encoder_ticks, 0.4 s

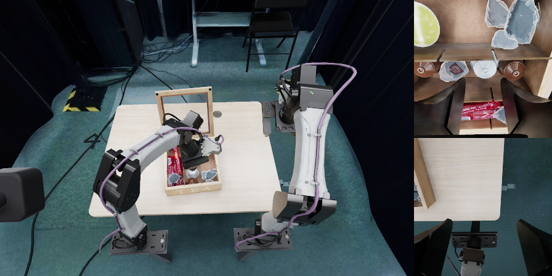R joints -11 87 110 -88 -4 -9, 277 -275 298, 43 -1 -90, -1 -100 1, 86. L joints -32 102 78 -55 17 50, 279 26 89, 0 -35 -94, -99 -9 4, 47. Camera -133 -29 884, 56 0 -83, -3 -100 -1
1924,3035,3298,1051,2000,1944,86,1682,3204,2932,1420,2245,2621,47

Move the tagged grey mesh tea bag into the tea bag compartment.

1924,3035,3298,1051,2000,1944,87,1764,3240,2972,1476,2348,2678,51
